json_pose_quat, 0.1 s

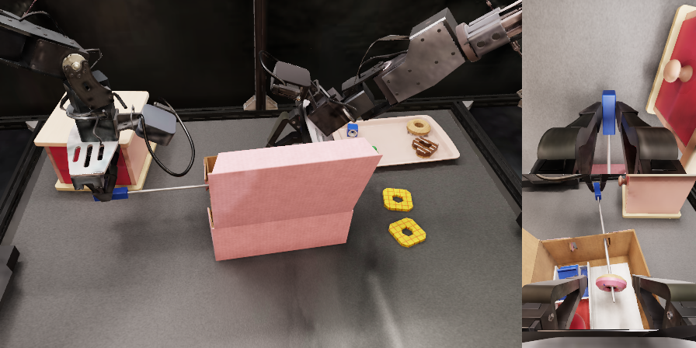R 169 7 89, 3 75 -66, 100 -6 -3, 53. L 154 252 69, 0 0 -100, 100 8 0, 14. Camera -314 55 530, 73 -6 -69, -8 -100 0
{"right": {"position": [0.169, 0.007, 0.089], "rotation": [0.293, -0.666, -0.621, -0.292], "gripper": 0.053}, "left": {"position": [0.154, 0.252, 0.069], "rotation": [0.001, -0.679, -0.734, -0.003], "gripper": 0.014}}

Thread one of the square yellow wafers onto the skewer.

{"right": {"position": [0.176, -0.018, 0.118], "rotation": [0.273, -0.690, -0.613, -0.272]}, "left": {"gripper": 0.000}}
